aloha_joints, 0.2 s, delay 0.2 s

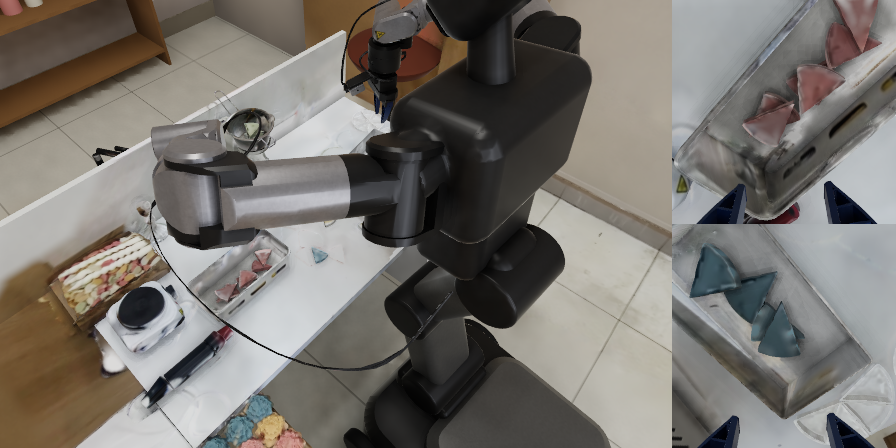R joints -84 -62 88 -80 84 -69 64, 430 -261 166, 0 0 -100, 89 -45 0, 42. L joints -79 86 -88 -99 -84 -67 -79, 359 358 195, -1 0 -100, -65 -76 1, 37. Camera -276 610 1011, 45 -44 -77, -70 -72 0
[-1.385, 1.506, -1.533, -1.728, -1.461, -1.174, -1.386, 0.36, -1.475, -1.074, 1.539, -1.400, 1.470, -1.206, 1.121, 0.41]

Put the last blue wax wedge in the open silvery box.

[-1.397, 1.518, -1.523, -1.719, -1.449, -1.185, -1.373, 0.36, -1.473, -1.067, 1.541, -1.402, 1.473, -1.204, 1.130, 0.41]
